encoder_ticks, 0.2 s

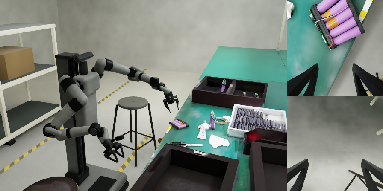R joints 34 44 16 -150 38 57 20, 432 -277 -65, 74 -11 -66, 5 -97 22, 89. L joints -54 44 -46 -100 -9 57 -59, 622 211 86, 38 -2 -93, -87 -36 -35, 57. Torso joints 473. Base. Camera 1087 -1519 844, -35 87 -34, 93 37 0
2436,2547,2231,346,2478,2694,2273,89,1431,2547,1528,914,1940,2694,1373,57,473,0,0,2048

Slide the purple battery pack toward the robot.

2436,2547,2231,346,2478,2694,2273,89,1431,2547,1528,914,1940,2695,1373,57,472,9,-3,2048
